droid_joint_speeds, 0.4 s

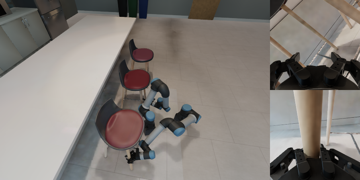R joints -67 -19 52 -189 -125 23, -366 634 268, 24 91 -33, 95 -30 -14, 15. L joints -251 -65 141 -72 -26 -134, 388 214 240, 72 70 3, 47 -45 -76, 85. Camera -834 661 1746, 68 -17 -71, -25 -97 0

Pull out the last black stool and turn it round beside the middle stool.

[0.00, -0.07, 0.12, 0.00, -0.09, 0.06, 0.83, 0.00, 0.00, 0.00, 0.00, 0.00, 0.00, 0.00]
